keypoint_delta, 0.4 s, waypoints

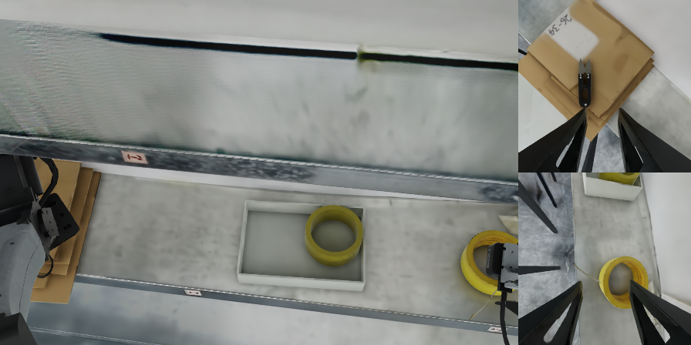R 322 823 309, -46 83 32, 19 -26 95, 64. L -374 799 394, -32 85 41, 80 1 60, 44. Camera 899, -4 85 52, 100 5 0

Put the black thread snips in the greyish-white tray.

R500500500499502496501500504 L464513497499501501495501491
